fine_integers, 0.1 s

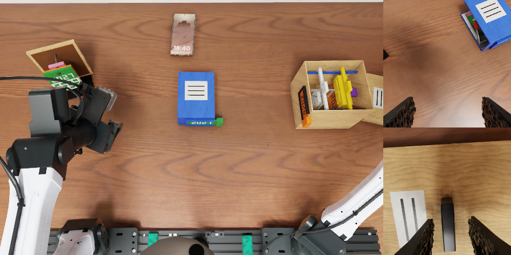R 395 -583 38, 25 -7 -97, -24 -97 0, 33. L 263 213 198, 54 -30 -79, -44 -89 4, 60. Camera 3 20 883, 34 0 -94, 0 -100 0
39456,-58336,3803,30573,-3703,4021,3347,26267,21349,19783,27381,-6227,9255,5977

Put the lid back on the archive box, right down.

39330,-58147,3509,30656,-3702,3948,3378,26251,21331,19774,27364,-6253,9258,5985
